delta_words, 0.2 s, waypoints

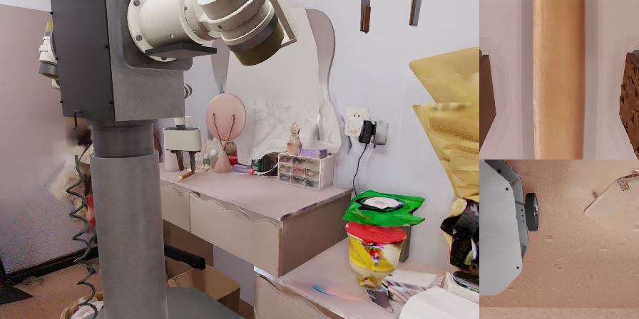R 287 -142 655, 0 100 3, 70 2 -72, 84. L -214 280 1272, 7 98 20, 94 0 -34, 46. Camera 322, 0 19 98, 100 0 0

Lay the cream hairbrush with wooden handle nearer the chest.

R right 0 tipaway 0 L down 14 near 1 tipaway 0 close 2
